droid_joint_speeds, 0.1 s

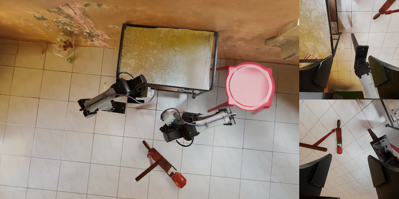R joints 118 65 72 -80 16 63, -79 -124 220, 11 37 -92, 80 -58 -14, 87. L joints -55 73 86 -87 14 29, 100 125 258, -4 -36 -93, -100 -5 6, 87. Camera -4 5 1546, 6 3 -100, 15 -99 -2

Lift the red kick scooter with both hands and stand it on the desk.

[0.64, 0.18, -0.05, 0.15, 0.13, 0.37, 0.00, -0.42, 0.08, -0.02, 0.05, 0.03, 0.09, 0.00]
